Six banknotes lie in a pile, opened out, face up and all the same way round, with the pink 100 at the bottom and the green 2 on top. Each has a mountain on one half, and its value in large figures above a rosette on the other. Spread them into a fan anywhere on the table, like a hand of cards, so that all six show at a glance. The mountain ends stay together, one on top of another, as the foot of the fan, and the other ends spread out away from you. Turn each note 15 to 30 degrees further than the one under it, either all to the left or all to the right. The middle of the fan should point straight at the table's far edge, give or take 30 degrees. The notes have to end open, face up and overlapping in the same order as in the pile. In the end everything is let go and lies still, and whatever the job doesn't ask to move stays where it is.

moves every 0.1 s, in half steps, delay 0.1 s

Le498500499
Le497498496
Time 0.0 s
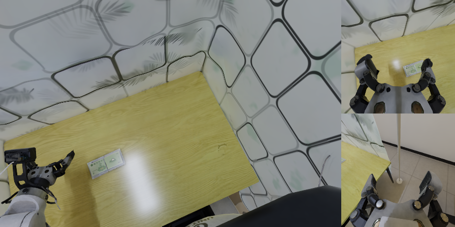C571 R610655365425528560563501578121e650604254 L403677279488555583599500514120e452673167

L503498499502502496500e493496492
L504496497503502495500e489494487
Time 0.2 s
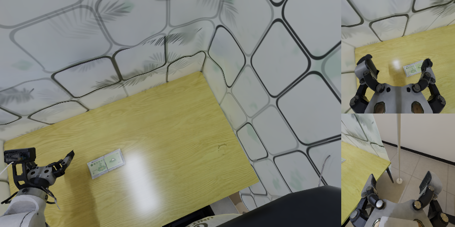C571 R610655365425528560563501578121e650604254 L403677279489555583599499514120e452672167

L500498496503502495500e486492483
L500496496504504493500e482490479
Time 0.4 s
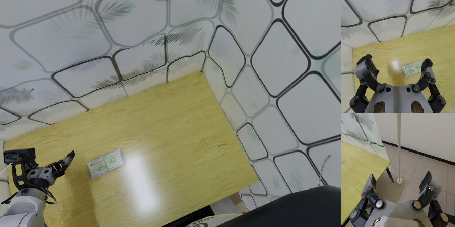C571 R610655365425528560563501578121e650604254 L404676279490554584599498513120e451672166

L498496495505502491500e479486475
L499494493506502489500e477484471
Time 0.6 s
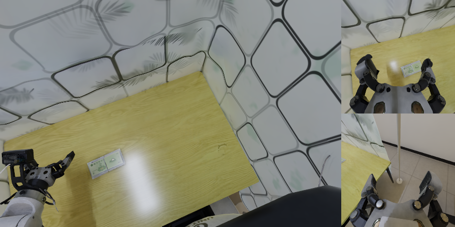C571 R610655365425528560563501578121e650604254 L405675279494552585599494511120e448671164

L500492491507504488500e473480469
L499490490507502488500e470476468
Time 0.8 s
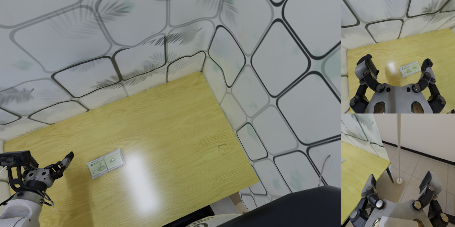C571 R610655365425528560563501578121e650604254 L405674278497550587599489509120e446669161

L497488489505502487500e468474467
L497486489506502485500e465470467
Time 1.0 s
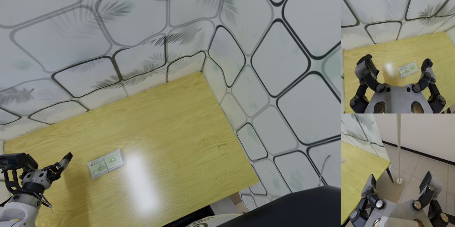C571 R610655365425528560563501578121e650604254 L405672278501547588598484508120e443666157

L494482490507502483500e464466466
L495482488506502481500e462460465
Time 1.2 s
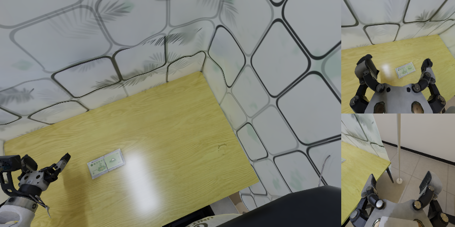C571 R610655365425528560563501578121e650604254 L405670277504545589598479507120e440664155

L491480488504498480500e459456466
L488478489503498479500e460452469
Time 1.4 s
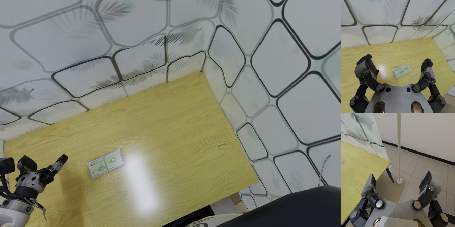C571 R610655365425528560563501578121e650604254 L405667276509541591595469505120e435659151

L487476491504498477500e459448471
L482474492504494477500e458444472
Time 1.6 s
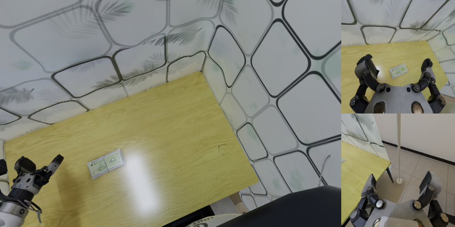C571 R610655365425528560563501578121e650604254 L405665275511539591593463504120e432655148

L481474494502494476500e458440477
L479474497500492475500e458436481
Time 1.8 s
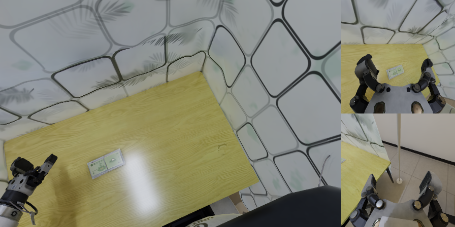C571 R610655365425528560563501578121e650604254 L403661275513535593589454505120e428650145

L474474502500490475500e458432486
L474474506498490474500e458430493
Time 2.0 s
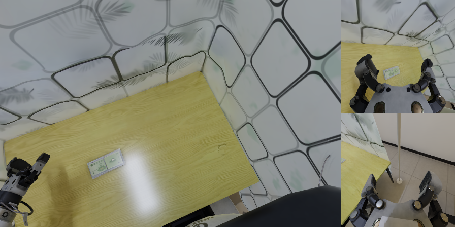C571 R610655365425528560563501578121e650604254 L401657275514532594582443507120e422641143

L470478509497486473500e460428498
L468480512497484473500e461428504
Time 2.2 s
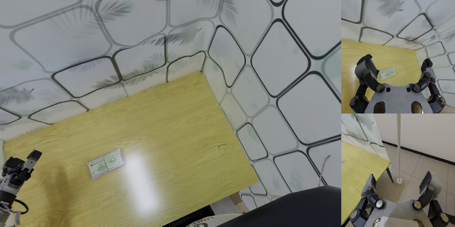C571 R610655365425528560563501578121e650604254 L398654276513531594574434511120e418634143

L468488517494484474500e464426512
L466492520491484475500e463426521
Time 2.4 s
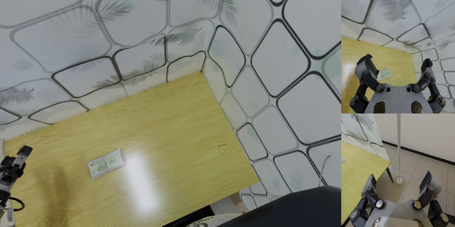C571 R610655365425528560563501578121e650604254 L395651278511530595566426516120e414627143

L467496523489482474500e467426527
L468502526487480474500e468428533
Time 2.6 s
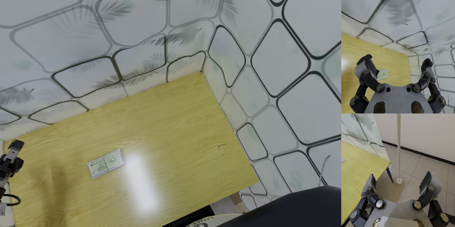C571 R610655365425528560563501578121e650604254 L392650280509531595559422520120e411621145

L471510528486480476500e472430539
L475516529486478476500e475434546
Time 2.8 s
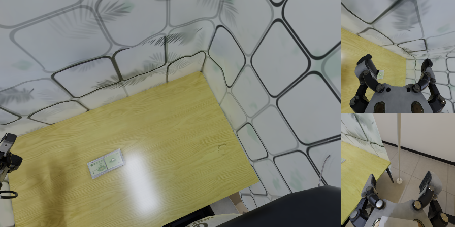C571 R610655365425528560563501578121e650604254 L389650282505534594548417528120e408613148

L479526530483478477500e478438552
L485534528480478478500e482442558
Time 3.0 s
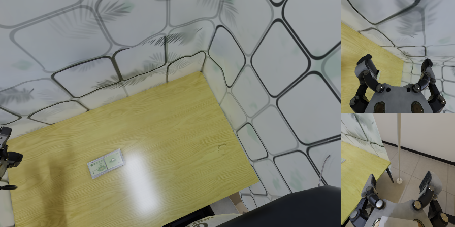C571 R610655365425528560563501578121e650604254 L385651287500539592535414537120e405605154

L489542528478478479500e484446562
L493546526476478482500e489450567
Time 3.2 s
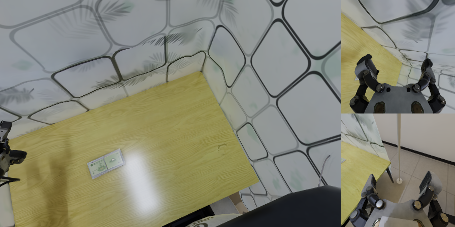C571 R610655365425528560563501578121e650604254 L384655290496546589523414546120e403599160

L503552524476478482500e491458570
L509558521476480482500e497462572
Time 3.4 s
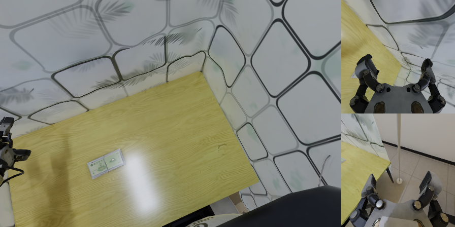C571 R610655365425528560563501578121e650604254 L383658292493552585515416552120e402595166

L515562518475480484500e500468575
L523566512472480485500e504474575
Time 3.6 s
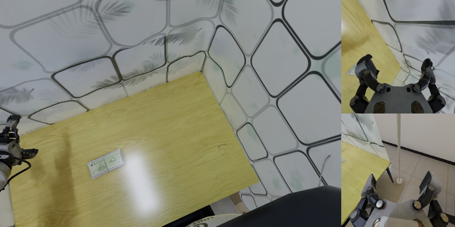C571 R610655365425528560563501578121e650604254 L384664294490560580504420560120e402591173

L532570508471482486500e506480576
L537570504471484486500e511484576
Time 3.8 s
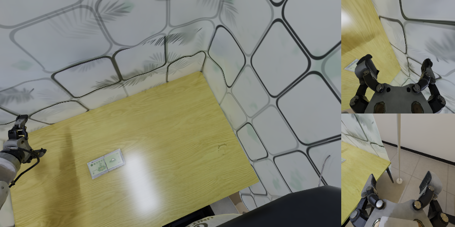C571 R610655365425528560563501578121e650604254 L387672296488570570491429570120e402588183

L544570499471486486500e512488573
L547570494472486489500e515494572
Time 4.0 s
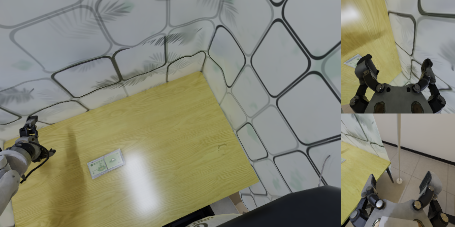C571 R610655365425528560563501578121e650604254 L390678296488576564484435574120e403586189

L554570489471488491500e519498570
L557568483471488491500e520502568
